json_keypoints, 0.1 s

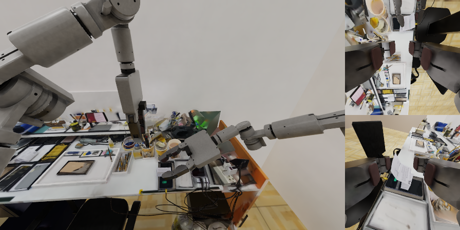R 441 52 112, -18 87 -45, 96 25 11, 78. L 478 153 285, 0 -1 -100, -100 -2 0, 49. Base. Camera 53 1 635, 87 1 -49, 0 -100 -1
{"right": {"points": [462.7, -52.5, 165.6, 393.7, 39.9, 106.5, 487.8, 64.8, 116.8]}, "left": {"points": [478.3, 153.9, 404.7, 443.5, 152.2, 284.7, 512.9, 153.2, 284.6]}, "base": [0.0, 0.0, 0.000]}

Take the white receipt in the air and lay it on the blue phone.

{"right": {"points": [455.1, -54.0, 172.2, 386.3, 38.5, 113.2, 480.2, 63.4, 123.4]}, "left": {"points": [478.8, 153.7, 404.4, 444.0, 152.0, 284.5, 512.8, 153.1, 284.3]}}
